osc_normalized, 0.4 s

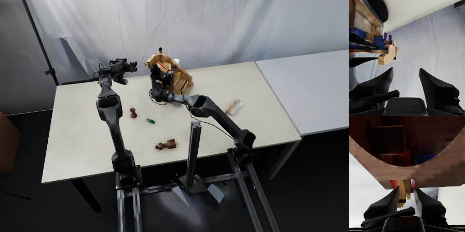R 543 69 220, 100 -8 -1, -1 0 -100, 34. L 561 207 269, 76 -57 -32, 59 81 -3, 61. Camera -560 166 1146, 62 -12 -78, -18 -98 0

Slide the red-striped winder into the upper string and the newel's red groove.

[-0.005, 0.001, 0.005, 0.000, -0.008, -0.001, 0.25, 0.000, 0.000, 0.000, 0.000, 0.000, 0.000, -0.22]
